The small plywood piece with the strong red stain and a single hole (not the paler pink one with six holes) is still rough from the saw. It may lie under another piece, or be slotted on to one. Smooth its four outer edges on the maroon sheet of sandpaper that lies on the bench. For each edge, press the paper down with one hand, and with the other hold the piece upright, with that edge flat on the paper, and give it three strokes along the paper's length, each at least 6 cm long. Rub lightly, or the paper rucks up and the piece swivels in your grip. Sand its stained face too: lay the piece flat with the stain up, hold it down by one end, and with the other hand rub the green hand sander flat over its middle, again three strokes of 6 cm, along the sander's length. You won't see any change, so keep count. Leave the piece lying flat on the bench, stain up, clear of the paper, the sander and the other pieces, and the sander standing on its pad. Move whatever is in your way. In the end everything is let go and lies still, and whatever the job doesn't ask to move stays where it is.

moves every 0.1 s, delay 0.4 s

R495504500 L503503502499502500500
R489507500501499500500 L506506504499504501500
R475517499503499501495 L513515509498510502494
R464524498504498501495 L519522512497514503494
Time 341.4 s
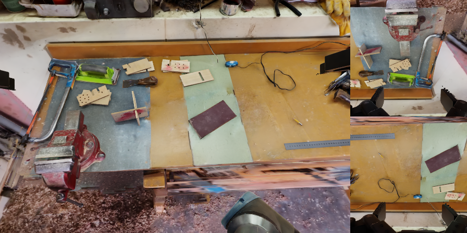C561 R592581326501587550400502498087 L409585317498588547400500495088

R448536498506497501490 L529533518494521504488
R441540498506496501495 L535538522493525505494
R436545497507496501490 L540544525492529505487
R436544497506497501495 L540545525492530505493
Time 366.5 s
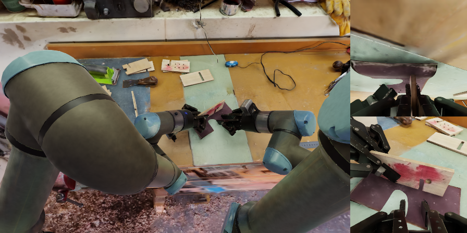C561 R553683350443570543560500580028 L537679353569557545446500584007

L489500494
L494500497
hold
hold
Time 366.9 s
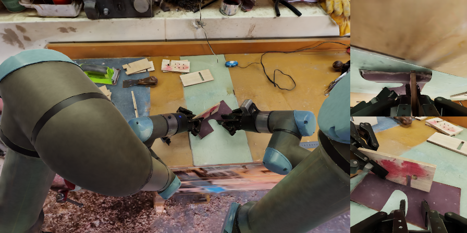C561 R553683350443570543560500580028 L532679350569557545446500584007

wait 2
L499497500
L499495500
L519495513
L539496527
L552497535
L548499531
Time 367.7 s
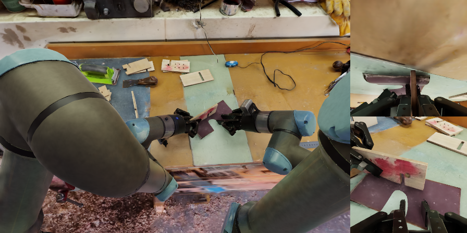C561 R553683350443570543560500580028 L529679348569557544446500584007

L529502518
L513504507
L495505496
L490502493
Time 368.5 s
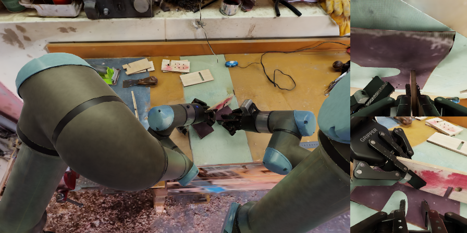C561 R553683350443570543560500580028 L547679360569557545446500584007

L485501491
L485501490
L484501490
L484501490
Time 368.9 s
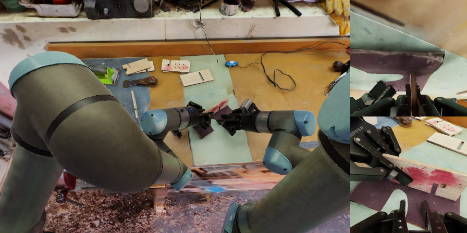C561 R553683350443570543560500580028 L542679356569557545446500584007

L484501491
L485501491
L485500491
L485500490
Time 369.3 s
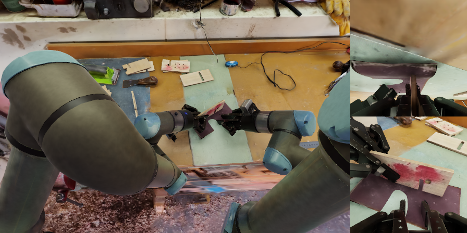C561 R553683350443570543560500580028 L537679353569557545446500584007

L489495494
L495490497
L499480500496500506493
L500474500492500512493
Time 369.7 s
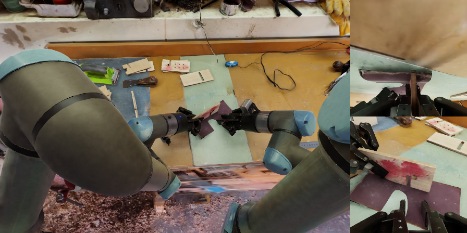C561 R553683350443570543560500580028 L531679350569557545446500584007

L502469502487500520493
L502474501488501518493
L504473502486501521493
L501479500489501517493
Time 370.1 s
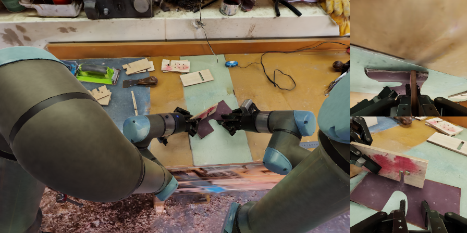C561 R553683350443570543560500580028 L529676348566562543445500584007

L505476503486500523493
L502483501488500520493
L507478504483500526493
L502483501486500521493
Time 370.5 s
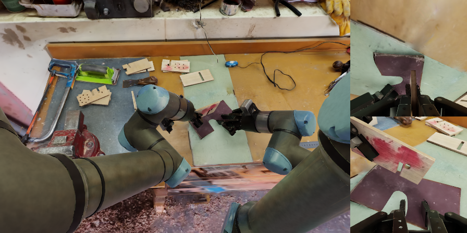C561 R553683350443570543560500580028 L529668349548582530446501584007

L507482504482500527493
L503491501487500521493
L509488505483500527493
L504493502487500520493
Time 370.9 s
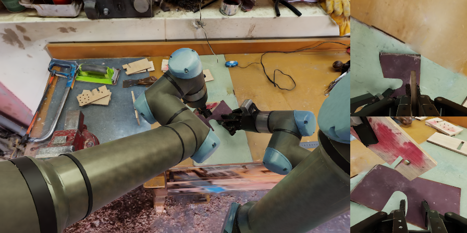C561 R553683350443570543560500580028 L530661349522597514446500584007

L509493506482500527493
L507499504479500531493
L511502507480500531493
L507507504485500523493
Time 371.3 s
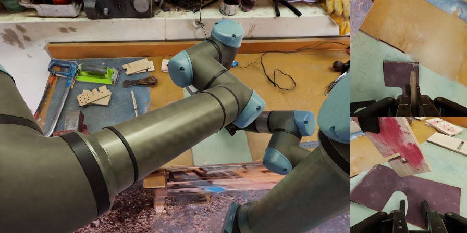C561 R553683350443570543560500580028 L532657350491599494446500584007

L504506502493500511493
L503503501497500504493
hold
hold
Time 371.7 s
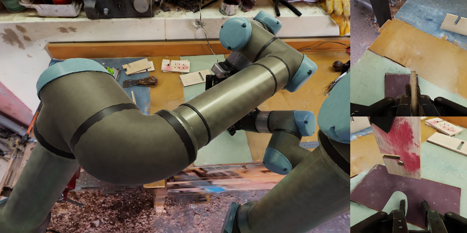C561 R553683350443570543560500580028 L534657352458586472445500584007

hold
hold
L500504499
L499509499
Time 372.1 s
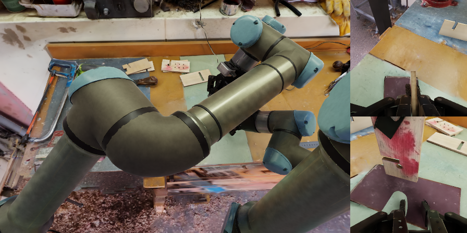C561 R553683350443570543560500580028 L535658352452582468445501584007

L498511498
L499508499
L499503499501500500514
L499500500501500500506
L500498500500500500506
L500498500
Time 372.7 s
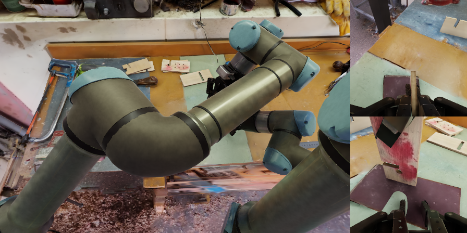C561 R553683350443570543560500580028 L535661352452582468445501584007

L500498500502500497500
L499501501504500495500
L500499501509500487500
L502498502512500481500
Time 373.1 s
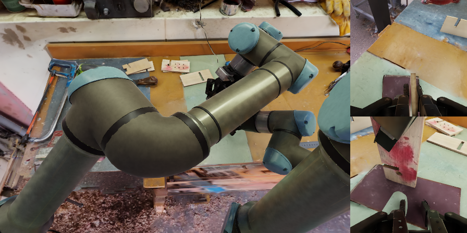C561 R553683350443570543560500580028 L535662352452582468445500584013

L501498501517500473500
L502498503520500469500
L501498502523500466500
L502497502523500465500
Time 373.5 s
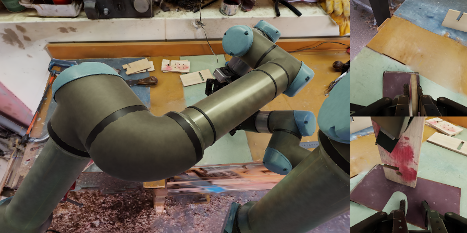C561 R553683350443570543560500580028 L535662352460588474445500584013

L502496502523500465500
L502496502523500465500
L502497502523500465500
L502497502523500465500
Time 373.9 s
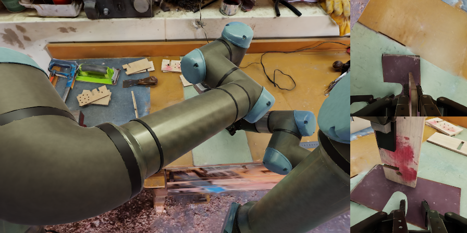C561 R553683350443570543560500580028 L536662353497600498446500584013

L502512502521500468500
L502529502519500472500
L501543501513500480500
L501545502509500487500
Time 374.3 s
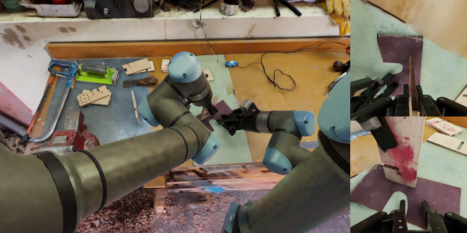C561 R553683350443570543560500580028 L537661353541588526446500584013

L500535501504500493500
L500526501502500496500
L500510501
L500505501
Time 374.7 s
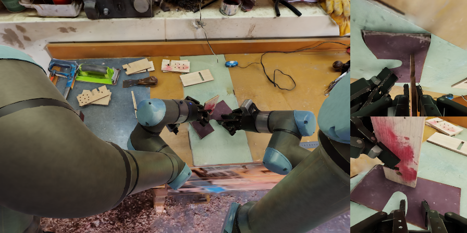C561 R553683350443570543560500580028 L538670354566562542446500584013

hold
hold
L500500501500500500487
L500500501500500500487
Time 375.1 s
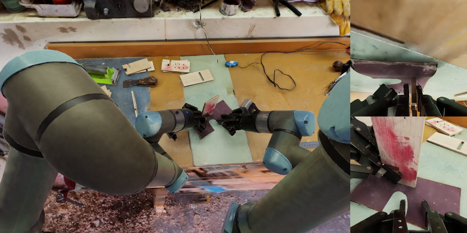C561 R553683350443570543560500580028 L538679354569558544446500584013

L500500500500500500488
L500500500500500500493
L500498500500500500493
L500495500500500500493
